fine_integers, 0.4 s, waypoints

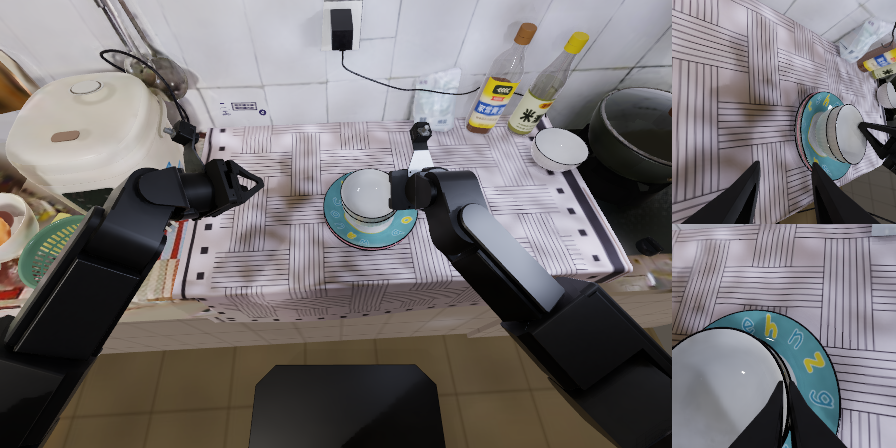R 569 -93 98, 61 21 -76, 17 -98 -14, 4. L 525 175 159, 56 -53 -63, -5 -79 61, 38. Base. Camera 219 27 572, 49 0 -87, 0 -100 -1
56858,-9349,9848,-27764,-1615,-9868,418,52509,17492,15935,23696,1892,7543,3836,0,0,0

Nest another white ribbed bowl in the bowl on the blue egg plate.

56903,-9480,9419,-27685,-1516,-9975,0,52509,17391,15888,23567,1795,7535,3994,-5,-15,-5
